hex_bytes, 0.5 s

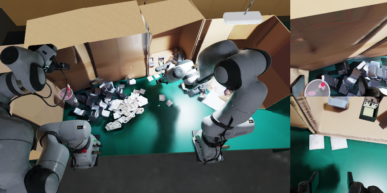R 115 1079 667, -19 89 41, 92 0 40, 52. L -488 762 550, 0 88 47, 100 -4 7, 89. Camera 1156, -1 90 44, 100 1 0

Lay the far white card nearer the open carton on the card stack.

95C8C49A485D8C46E76C1800800800800800800008
